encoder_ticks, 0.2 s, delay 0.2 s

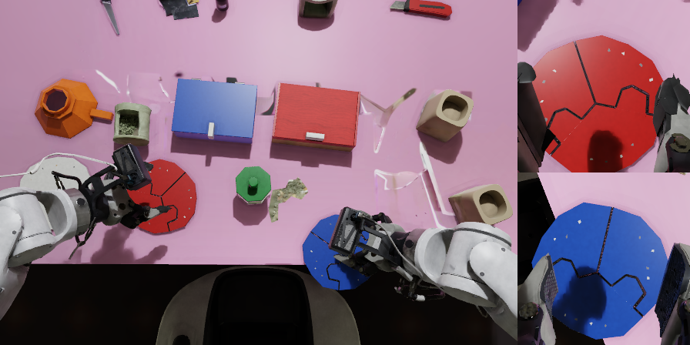R joints -85 -19 56 -126 -41 -22 39, 256 -154 98, 15 60 -78, 93 -35 -9, 70. L joints 95 -42 -78 -110 52 -39 -34, 337 199 95, 33 -64 -69, -87 -49 5, 70. Camera 229 3 925, 17 0 -98, 2 -100 0
1086,1836,2681,617,1586,1794,2486,70,3134,1566,1157,802,2640,1603,1664,70

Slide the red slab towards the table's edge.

1085,1836,2682,617,1587,1794,2487,70,3013,1524,1233,962,2695,1555,1726,70
